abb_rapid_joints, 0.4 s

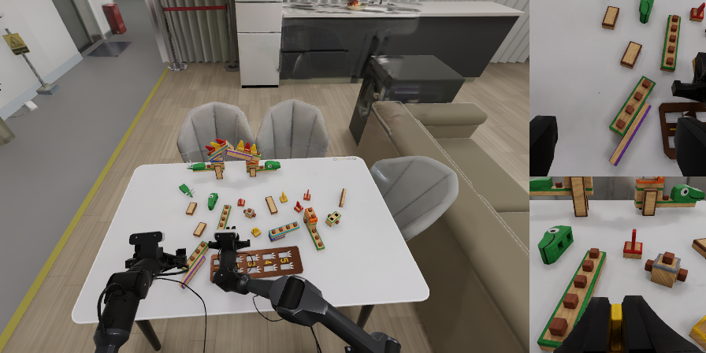R joints 62 149 -110 86 -60 -58, 438 132 72, 97 0 -25, 0 -100 0, 5. L joints 3 55 -46 0 43 1, 270 300 233, 68 3 -73, 2 -100 -2, 80. Camera -68 23 907, 69 -3 -72, -5 -100 0
T_ROB_R: MoveAbsJ [62.1,148.7,-109.8,86.2,-59.8,-57.9], vmax, fine, tool0;
T_ROB_R: g_MoveTo 5.3;
T_ROB_L: MoveAbsJ [2.7,54.8,-45.8,-0.4,42.8,0.7], vmax, fine, tool0;
T_ROB_L: g_MoveTo 80.1;

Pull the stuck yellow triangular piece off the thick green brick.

T_ROB_R: MoveAbsJ [61.8,150.9,-108.4,84.2,-60.2,-54.0], vmax, fine, tool0;
T_ROB_R: g_MoveTo 0.0;
T_ROB_L: MoveAbsJ [2.8,54.8,-45.8,-0.4,42.8,0.7], vmax, fine, tool0;
T_ROB_L: g_MoveTo 80.2;
